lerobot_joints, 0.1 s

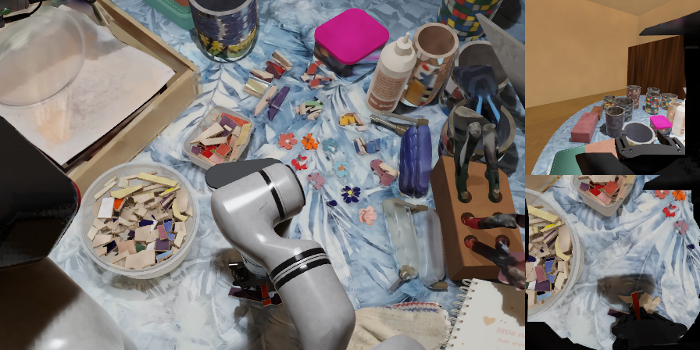R joints 45 108 -131 -89 -134 -91 198, 258 -106 22, 0 0 -100, 74 -68 0, 12. L joints 10 -122 56 105 103 61 -119, 426 311 241, 92 -29 -27, -30 -95 1, 62. Camera 70 -263 959, 31 27 -91, 65 -76 0
{"right_j1.pos": 45.0, "right_j2.pos": 108.1, "right_j3.pos": -131.0, "right_j4.pos": -89.1, "right_j5.pos": -133.7, "right_j6.pos": -91.2, "right_j7.pos": 198.3, "right_grip.pos": 19, "left_j1.pos": 9.5, "left_j2.pos": -121.5, "left_j3.pos": 56.0, "left_j4.pos": 104.7, "left_j5.pos": 103.3, "left_j6.pos": 61.4, "left_j7.pos": -119.5, "left_grip.pos": 100}

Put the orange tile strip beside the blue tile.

{"right_j1.pos": 46.1, "right_j2.pos": 107.0, "right_j3.pos": -129.4, "right_j4.pos": -91.8, "right_j5.pos": -132.1, "right_j6.pos": -94.1, "right_j7.pos": 199.5, "right_grip.pos": 12, "left_j1.pos": 9.5, "left_j2.pos": -121.5, "left_j3.pos": 56.0, "left_j4.pos": 104.7, "left_j5.pos": 103.3, "left_j6.pos": 61.4, "left_j7.pos": -119.5, "left_grip.pos": 100}
